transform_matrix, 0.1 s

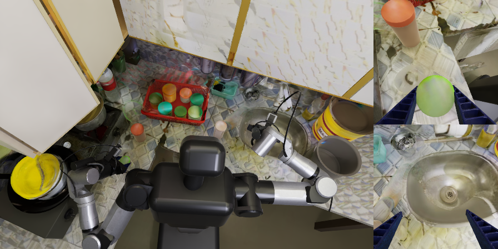R 358 -373 207, 63 -27 -73, -39 -92 0, 103. L 173 348 135, 56 -39 -73, -55 -84 3, 55. Camera -193 20 1269, 47 1 -88, 5 -100 1
right matrix: 0.675 -0.389 0.627 0.358 -0.283 -0.921 -0.267 -0.373 0.682 0.003 -0.731 0.207; gripper: 0.103
left matrix: 0.624 -0.546 0.559 0.173 -0.379 -0.837 -0.395 0.348 0.684 0.034 -0.729 0.135; gripper: 0.055

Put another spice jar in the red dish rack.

right matrix: 0.675 -0.389 0.627 0.358 -0.284 -0.921 -0.267 -0.373 0.682 0.002 -0.732 0.207
left matrix: 0.571 -0.618 0.540 0.217 -0.388 -0.783 -0.486 0.318 0.723 0.068 -0.687 0.142; gripper: 0.014
